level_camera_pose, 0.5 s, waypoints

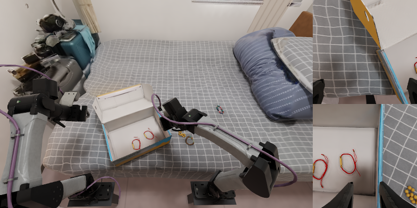R 50 612 378, -34 81 48, 87 7 49, 28. L -360 513 347, 1 88 47, 100 0 0, 90. Camera 821, 1 78 63, 100 -1 0
R512653344466581548587507549028 L410628337501588547600500500090

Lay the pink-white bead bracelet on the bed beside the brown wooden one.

R566667341492582557598497518033
